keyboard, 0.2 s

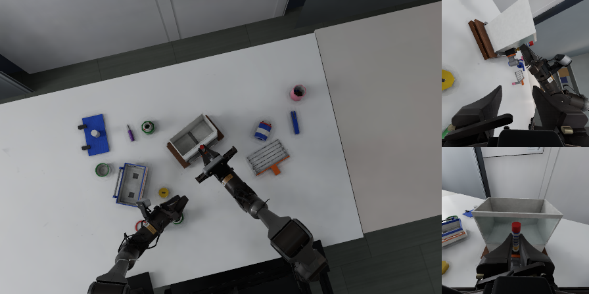R -63 1378 195, -61 30 73, 77 -2 64, 13. L -139 1384 32, 65 29 70, 47 -88 -6, 60. Camera 1499, 0 99 15, 100 0 0

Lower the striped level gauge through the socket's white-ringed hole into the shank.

R> f3 x5
